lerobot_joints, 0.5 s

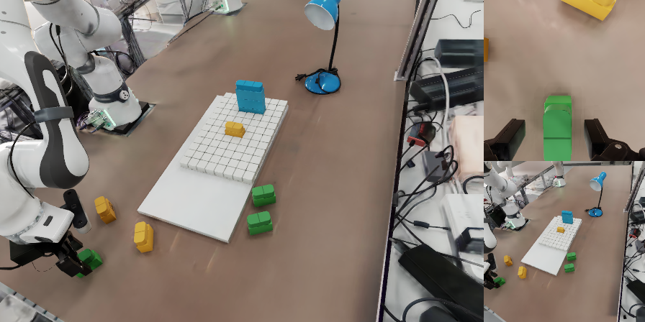R joints -45 31 -18 -113 15 141 -130, 282 -538 41, 0 2 -100, 85 -53 -1, 63. Camera 857 -626 722, -33 57 -75, 92 37 -12
{"j1.pos": -45.0, "j2.pos": 30.9, "j3.pos": -17.8, "j4.pos": -113.0, "j5.pos": 15.4, "j6.pos": 141.0, "j7.pos": -129.6, "grip.pos": 99}

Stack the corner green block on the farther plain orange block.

{"j1.pos": -45.2, "j2.pos": 32.5, "j3.pos": -17.5, "j4.pos": -112.6, "j5.pos": 15.7, "j6.pos": 143.1, "j7.pos": -129.7, "grip.pos": 70}
